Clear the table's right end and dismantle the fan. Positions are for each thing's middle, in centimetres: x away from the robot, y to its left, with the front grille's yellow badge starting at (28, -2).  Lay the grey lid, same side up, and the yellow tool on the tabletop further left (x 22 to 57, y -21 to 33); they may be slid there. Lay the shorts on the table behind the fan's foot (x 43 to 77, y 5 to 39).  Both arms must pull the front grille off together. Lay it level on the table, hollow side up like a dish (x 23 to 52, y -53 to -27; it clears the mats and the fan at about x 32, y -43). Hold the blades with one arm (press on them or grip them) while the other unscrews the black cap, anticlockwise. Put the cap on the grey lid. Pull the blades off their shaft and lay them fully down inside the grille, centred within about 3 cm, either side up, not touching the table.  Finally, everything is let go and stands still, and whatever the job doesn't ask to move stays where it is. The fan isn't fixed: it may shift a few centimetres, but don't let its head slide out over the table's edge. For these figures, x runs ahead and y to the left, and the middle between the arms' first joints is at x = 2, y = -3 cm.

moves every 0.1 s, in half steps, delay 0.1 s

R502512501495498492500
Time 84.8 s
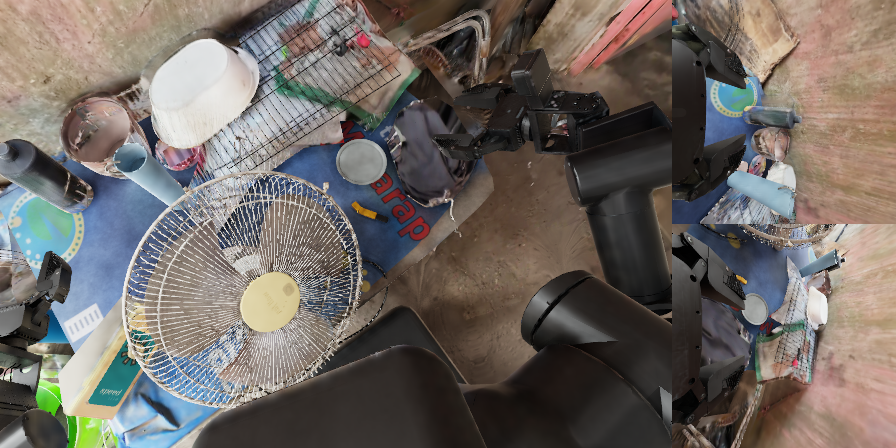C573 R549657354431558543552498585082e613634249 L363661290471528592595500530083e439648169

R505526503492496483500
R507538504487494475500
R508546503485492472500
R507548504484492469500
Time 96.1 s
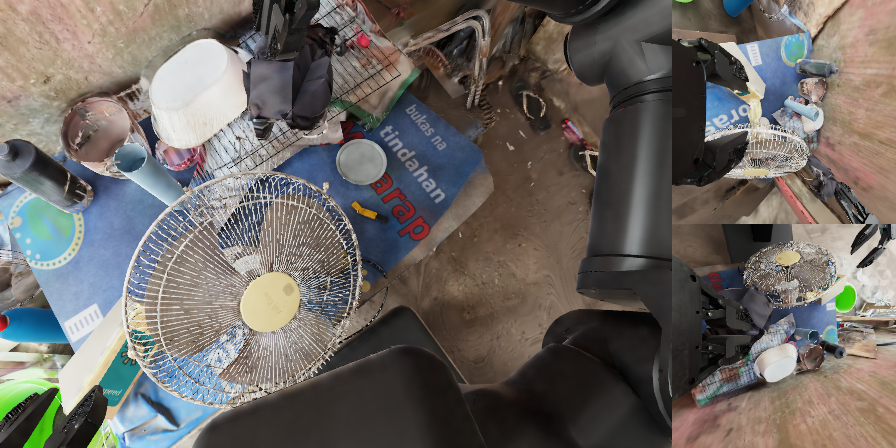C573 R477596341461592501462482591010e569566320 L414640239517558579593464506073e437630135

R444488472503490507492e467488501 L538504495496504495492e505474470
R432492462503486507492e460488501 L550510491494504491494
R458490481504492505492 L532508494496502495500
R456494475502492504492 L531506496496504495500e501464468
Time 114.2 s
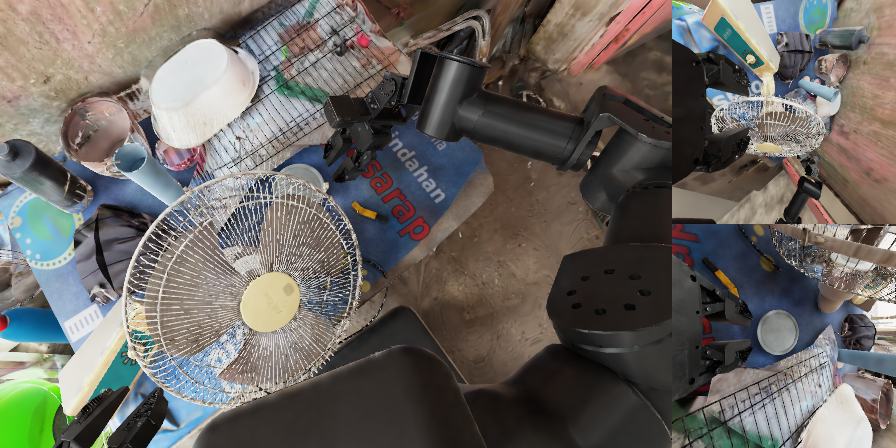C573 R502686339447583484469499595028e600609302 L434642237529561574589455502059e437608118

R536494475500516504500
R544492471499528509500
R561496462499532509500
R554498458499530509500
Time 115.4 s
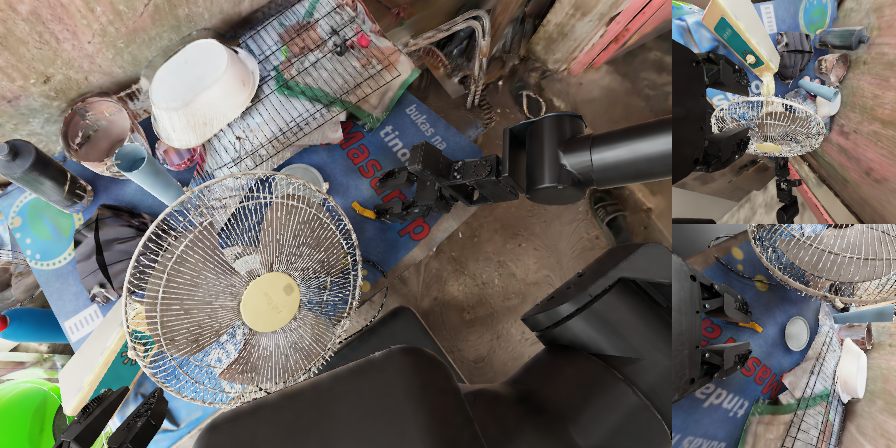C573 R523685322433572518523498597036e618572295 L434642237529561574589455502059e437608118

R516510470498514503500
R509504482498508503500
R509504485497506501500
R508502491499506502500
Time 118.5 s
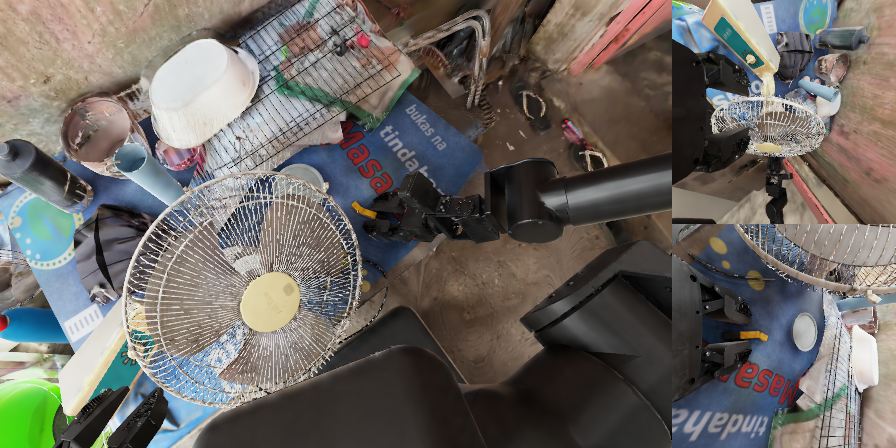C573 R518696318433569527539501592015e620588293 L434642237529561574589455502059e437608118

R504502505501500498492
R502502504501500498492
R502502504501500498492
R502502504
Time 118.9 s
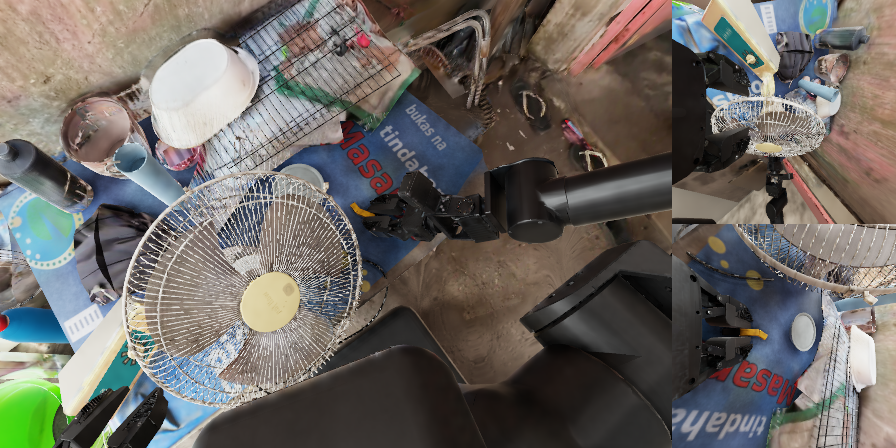C573 R518695318433569528539501592016e620588293 L434642237529561574589455502059e437608118

R503502502
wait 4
R497484501500496500490
R491466499500490500490
R474468496499476502490
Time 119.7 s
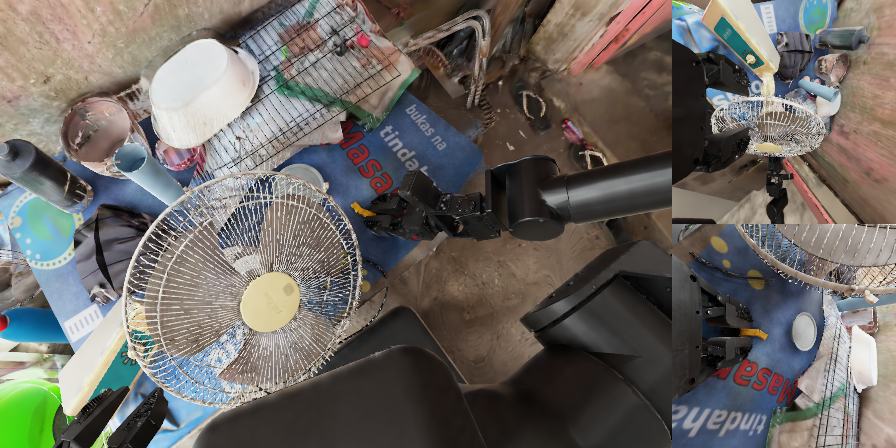C573 R519694318434570527537500593016e619587293 L434642237529561574589455502059e437608118

R463482491501468503490
R463492498502466504490
R462492497501466503490
R462492500502466501490
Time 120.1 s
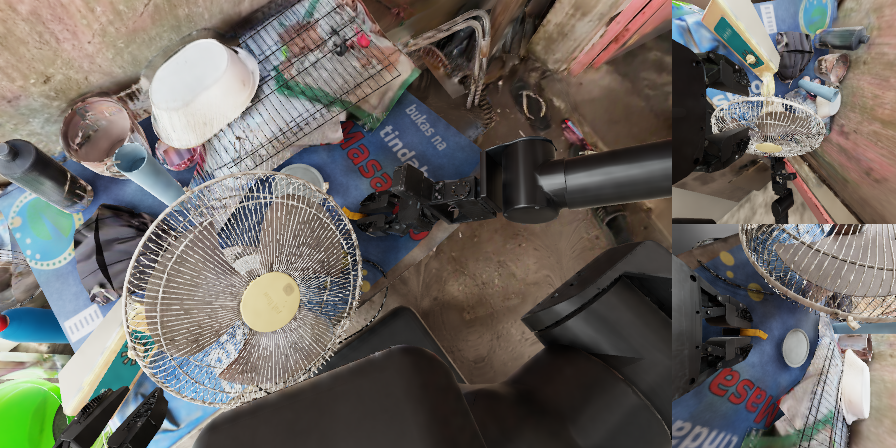C573 R512692315429570508512501599016e619588294 L434642237529561574589455502059e437608118

R461490499502466504490
R462492500502466504490
R464494501501466503490
R462492500501466503490
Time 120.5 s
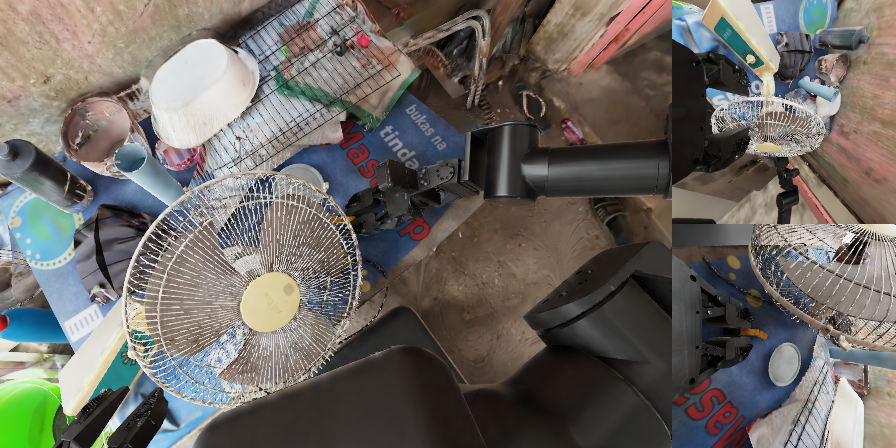C573 R506692313429569489486502599016e616597294 L434642237529561574589455502059e437608118

R461490502502466504490
R462496497501474503490
R464504497501482503490
R475504494501488503490
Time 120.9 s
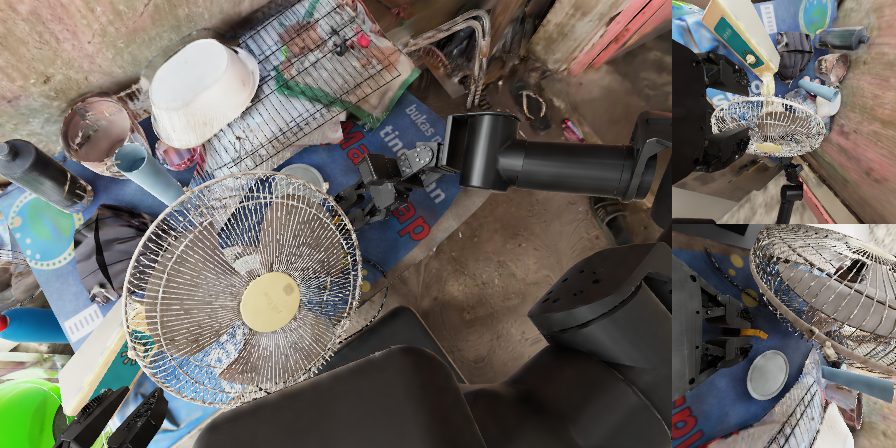C573 R499692312431569476467501594016e612606294 L434642237529561574589455502059e437608118

R480506495
R484506492
R486506489
R491502495
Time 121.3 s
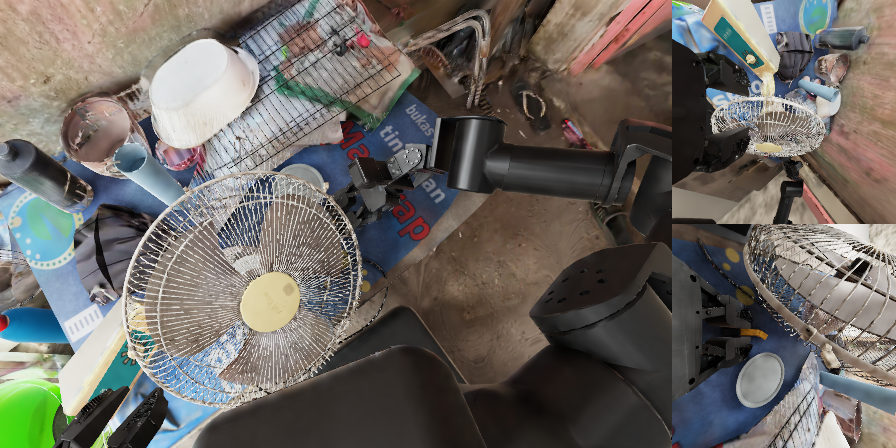C573 R496694311431568474465500594016e610611294 L434642237529561574589455502059e437608118

R490502496e494516494
R489504495e494518494
R488504493
R490504494
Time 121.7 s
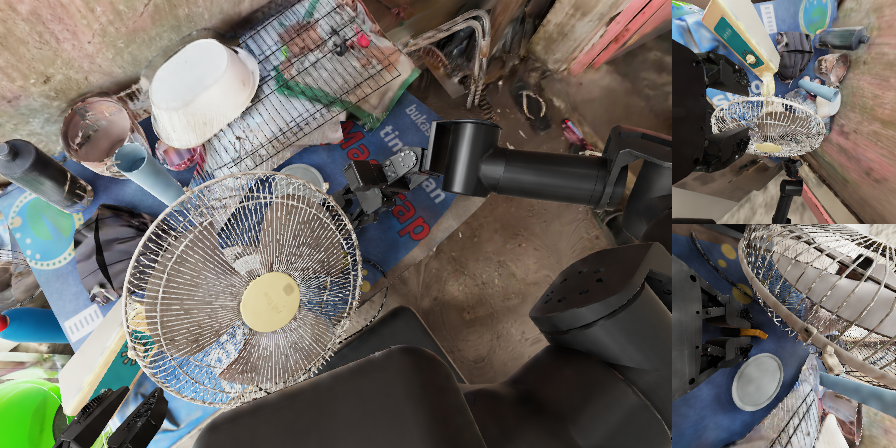C573 R494695310431568474465500594016e609613294 L434642237529561574589455502059e437608118

R491504495
R495500497
hold
hold
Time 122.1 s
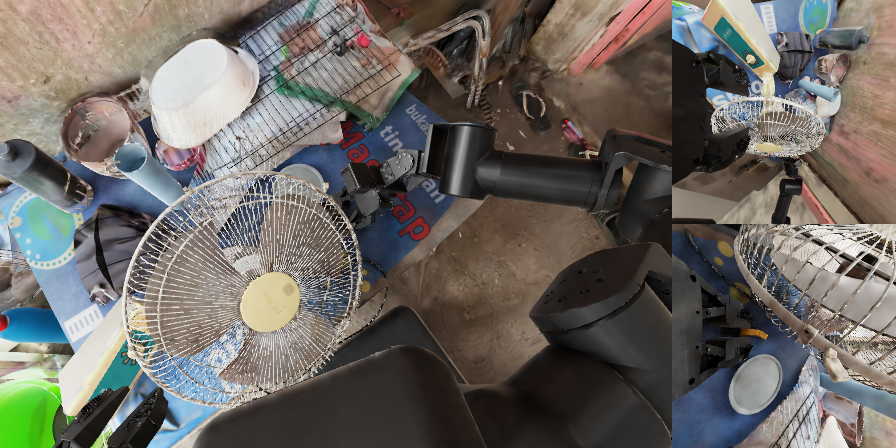C573 R493695310431568474465500594016e608614294 L434642237529561574589455502059e437608118

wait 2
R498498499500500500520
R498498499500500500520
R498498499500500500517
R499500497500500500507
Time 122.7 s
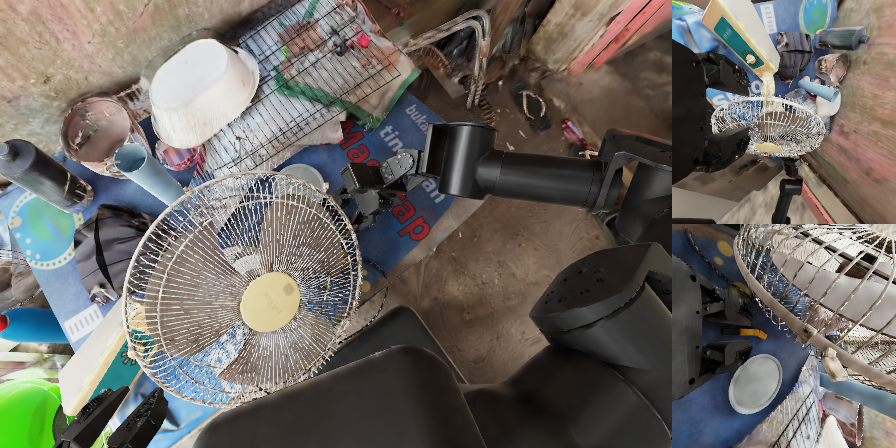C573 R493695310431568474465500594032e608614294 L434642237529561574589455502059e437608118

hold
hold
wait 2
R523482509
R545466518
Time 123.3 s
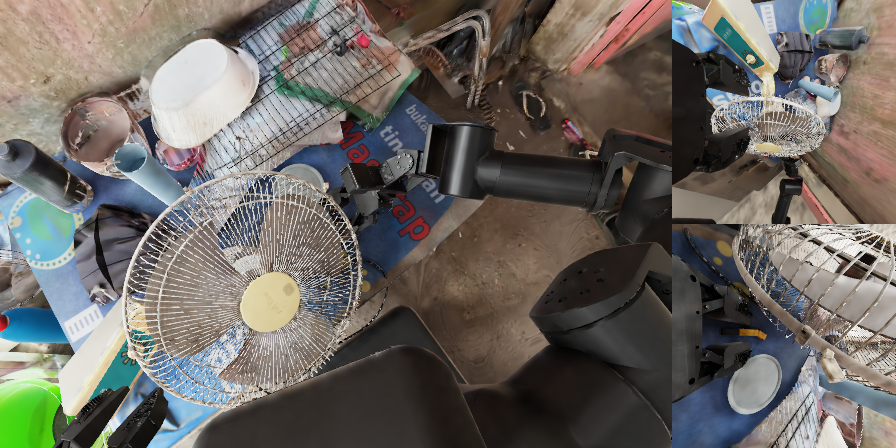C573 R494695310431568474465501594034e609613294 L434642237529561574589455502059e437608118

R554454524497502501500
R553452517494504501500
R550456514494504501500
R539460498486510503507
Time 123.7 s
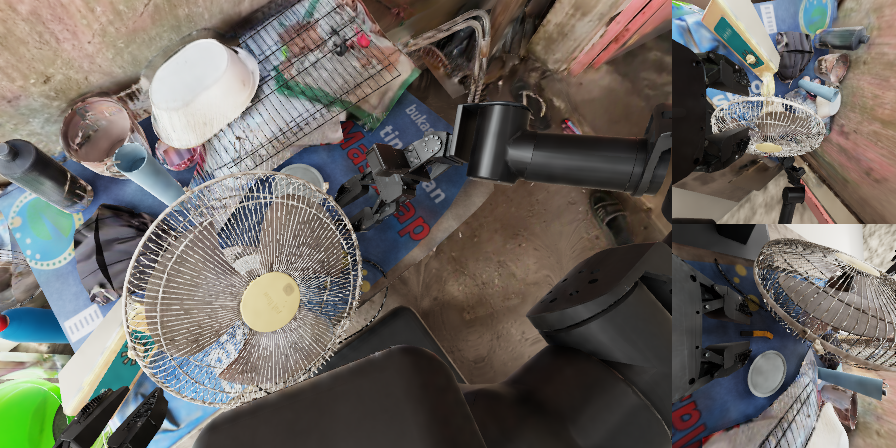C573 R506685314430567474468504595034e615599294 L434642237529561574589455502059e437608118

R531462484475516506507
R529466476472518506510
R528468477472520506507
R527472472471520505509
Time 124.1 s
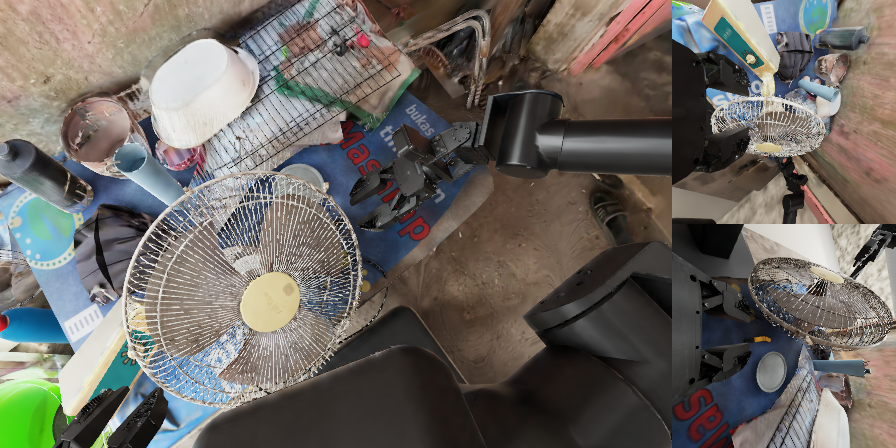C573 R511677311423558472480520596043e618586295 L434642237529561574589455502059e437608118

R527472472471520505507
R528472470472520506509
R530472471472520506507
R528472470471518505509 L503500499498498499500
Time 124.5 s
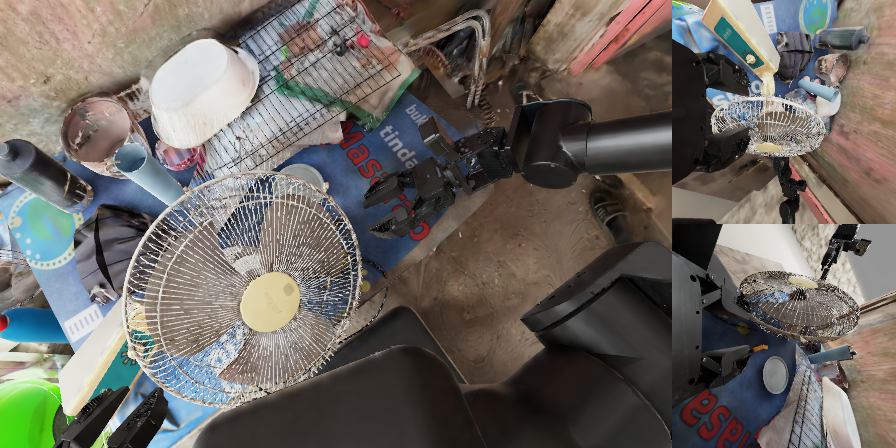C573 R515671306417549473492537593051e618576295 L434642237529561574589455502059e437608118

R525472471471518505506 L503502499
R512476472471520505507 L506502499498496499500
R503480472471520505500 L507502497
R489486472475516506500 L507502497498496499500
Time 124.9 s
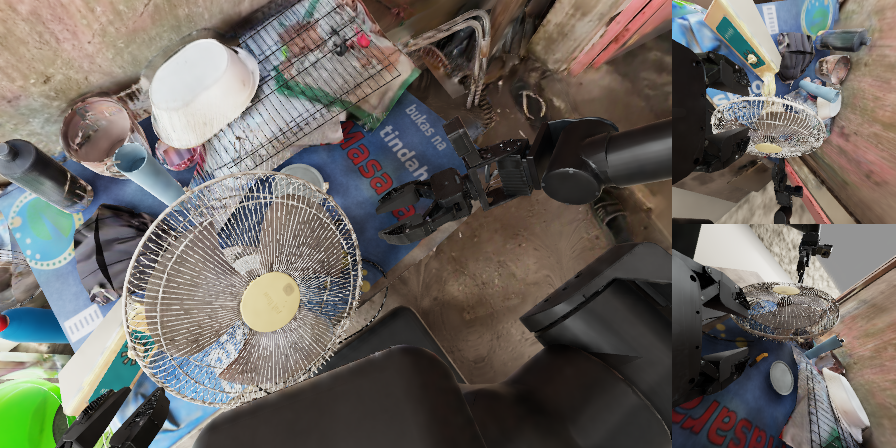C573 R519665301411539477504557582060e618569295 L435642237528562573589455504059e438607118

R481494477481514505500 L504502498498494499500
R478496482483512504500 L504500500
R483498485486508503500 L503500499
R487500490491506504500
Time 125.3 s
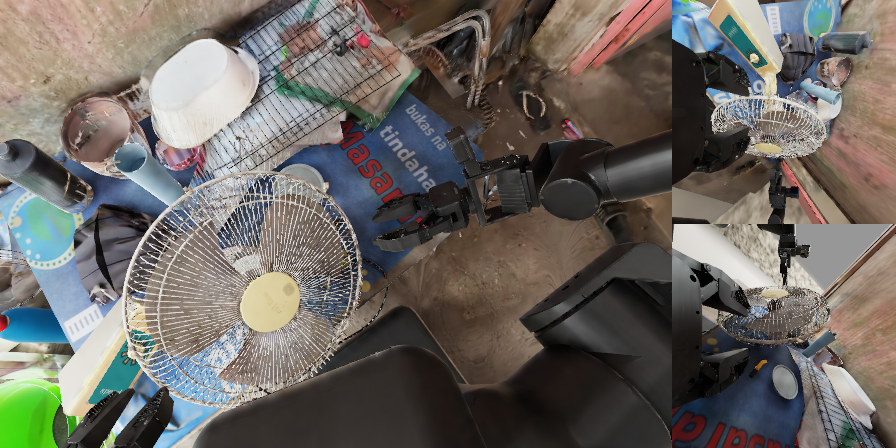C573 R515663298408534480508567574061e618570294 L435643237526562574589454507059e439607117

R488500493492504502500 L501500498500498500500
R490500494493504500500 L503502499
R489498495494504501500
R487498494493504503500 L503500499500498500500
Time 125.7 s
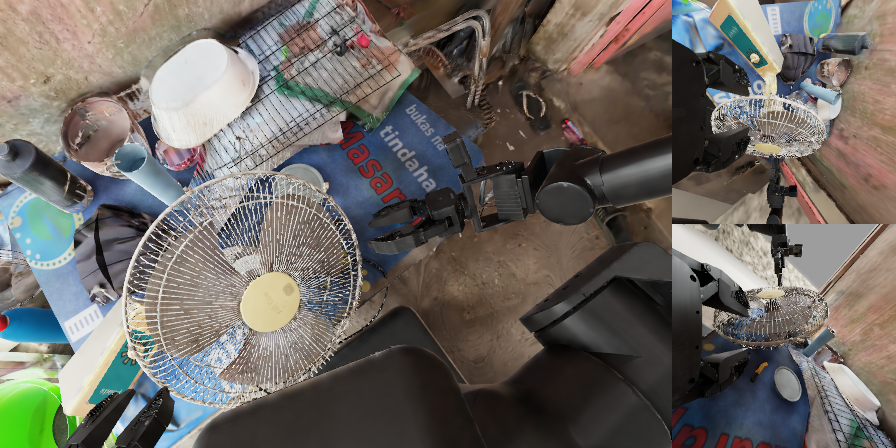C573 R513664296407533481510570570061e618572294 L435643236526562574589454507059e440607117

R488498493493504503500
R493498496
hold
hold
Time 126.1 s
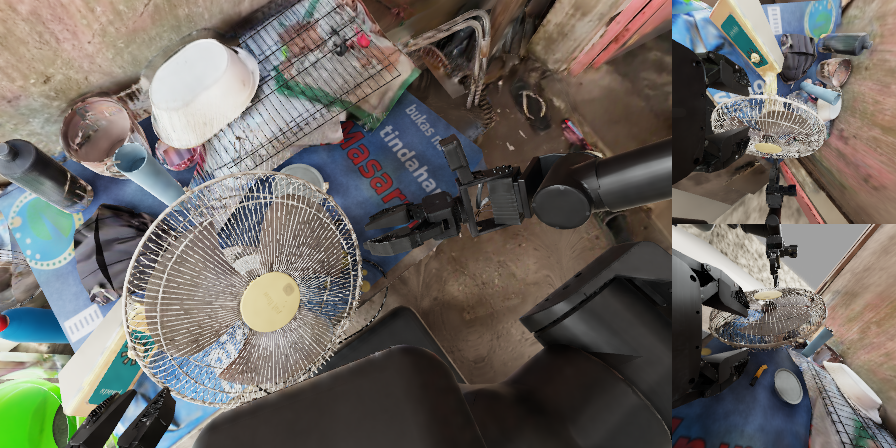C573 R512663296407531482511572568061e619573294 L436643236526562574589454508059e440608117

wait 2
R491504495500504500500 L501506510
R483506489502506501500 L502512520500504500500
R482506484501504503500 L503514521500506500500
R483506489500504500500 L501510517500506500500
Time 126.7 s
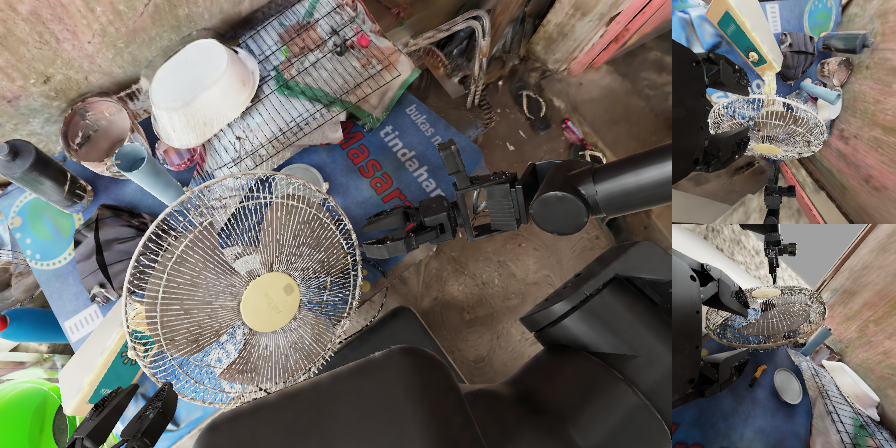C573 R510664295406531485512572568061e619575294 L436644239526562574589455507059e438607118

R484506492 L502508515
R485504491 L502508515
R485504493501500503500 L503508511
R485504498 L504508509
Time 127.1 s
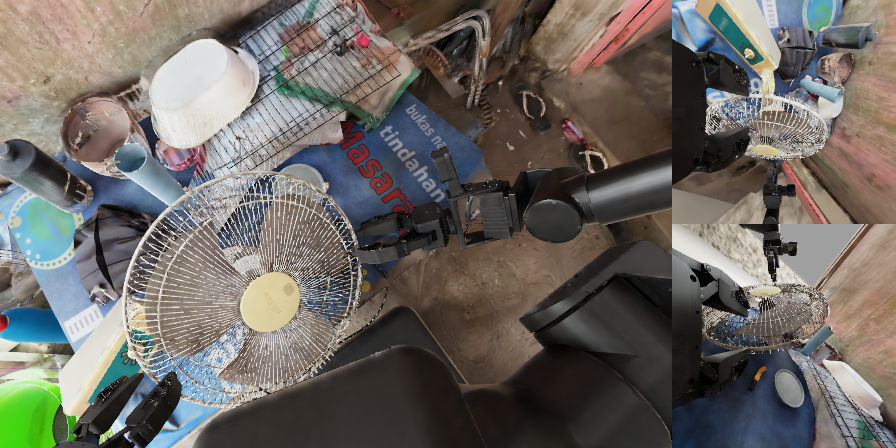C573 R506666293406530486513572568061e619579294 L436646242528562573589454505059e434607120

R488504500 L501508510
R492504502 L502506508
R492502502 L500504504e500510504
R492502502 L501504503e500510504
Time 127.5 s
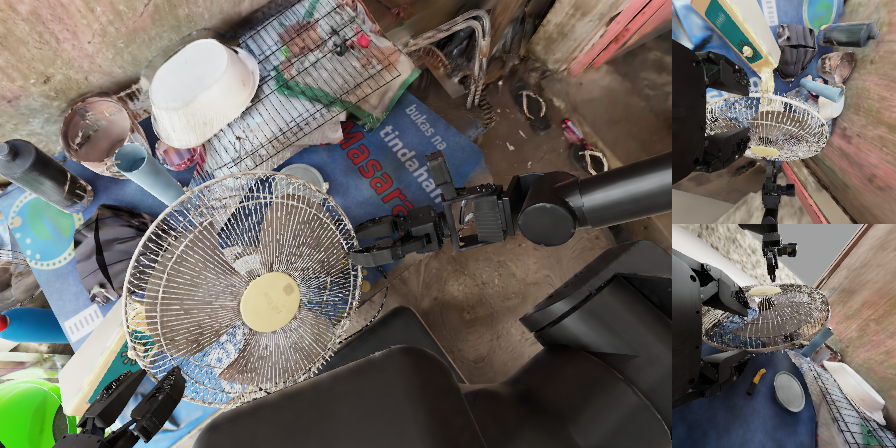C573 R504666292406530486513572568062e620581293 L437647243528562573589455505059e433607120

R496500502 L500502504
R501498503 L501502503
R502496501 L502502504
R502496501 L502502504
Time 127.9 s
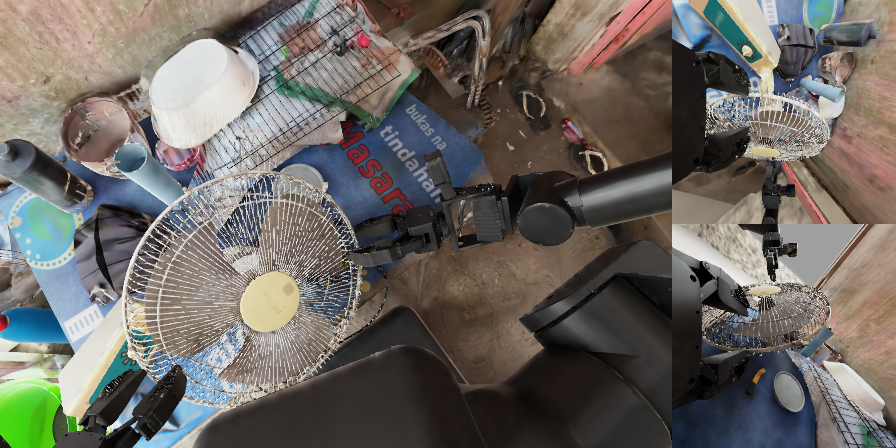C573 R504666292406530486513572568063e620582293 L437648243528562573589454505059e433608121

R497498498 L504500505
R495498497 L504500505
R493498496 L505500503
R495498497 L503502502
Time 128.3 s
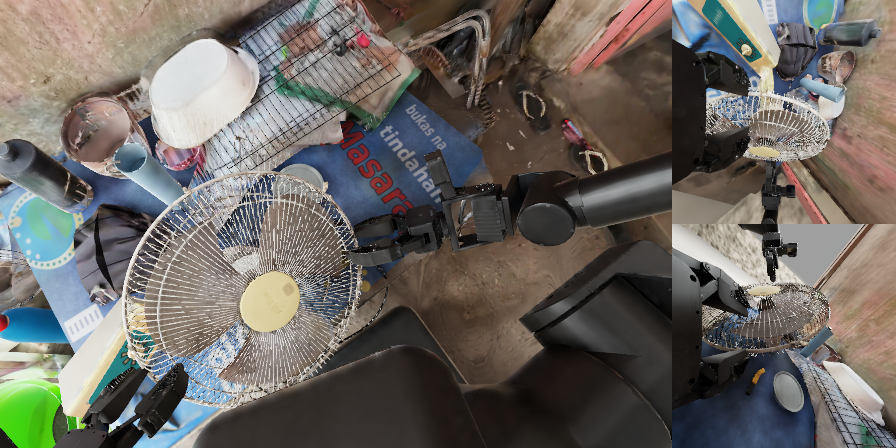C573 R504666292406530487514572568063e620581293 L438648244527562573589454505059e432608121

R498498496 L502502504
R499498497
R501496498 L500500500
R504496498 L498496496
